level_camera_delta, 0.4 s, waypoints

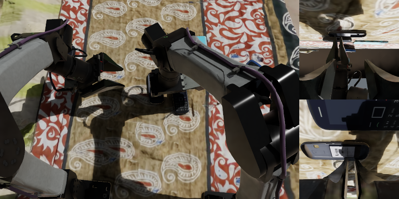R -6 619 256, -3 100 0, 10 0 -99, 11. L -115 561 280, 59 81 6, -10 0 100, 52. Camera 646, -4 94 35, 100 4 0

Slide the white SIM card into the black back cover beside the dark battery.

R498504499500500500497 L500500500500500500500
